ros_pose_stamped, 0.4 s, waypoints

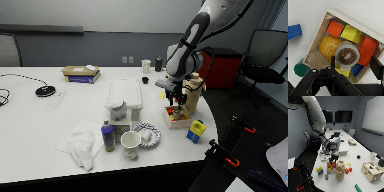R 484 -83 93, -21 2 -98, 97 -14 -21, 63. Camera 178 515 605, 56 -60 -57, -71 -71 4
pose: {position: {x: 0.4837, y: -0.0835, z: 0.0929}, orientation: {x: -0.752, y: -0.651, z: 0.072, w: 0.077}}
gripper: {position: 0.0628}

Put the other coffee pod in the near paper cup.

pose: {position: {x: 0.4696, y: -0.0859, z: 0.0636}, orientation: {x: -0.753, y: -0.653, z: 0.041, w: 0.068}}
gripper: {position: 0.0621}
